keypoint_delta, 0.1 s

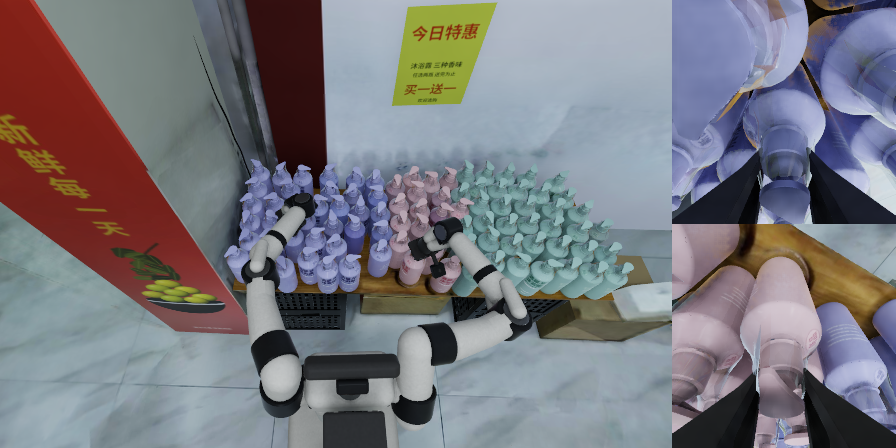R 287 1109 581, -9 97 23, -92 1 -39, 32. L -166 1117 674, -7 100 -6, 67 0 -75, 32. Camera 1308, 0 85 53, 100 0 0

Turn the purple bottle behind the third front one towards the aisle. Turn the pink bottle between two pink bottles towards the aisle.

R500501501491502490511501499 L500500500493500508507500492
